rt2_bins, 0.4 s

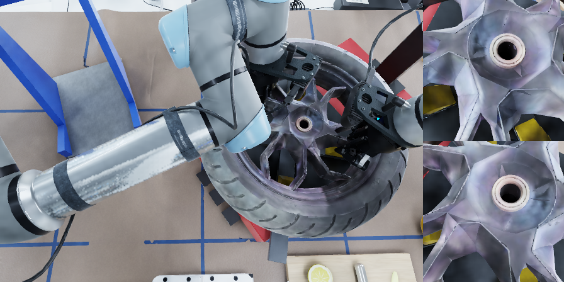R 392 -320 222, 9 17 -98, 88 -48 0, 14. L 499 -151 225, -12 -16 -98, -82 58 1, 14. Camera 211 -19 794, 33 -2 -94, -3 -100 1

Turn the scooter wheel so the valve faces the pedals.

0 133 125 128 128 129 142 255 123 131 128 128 128 142 255
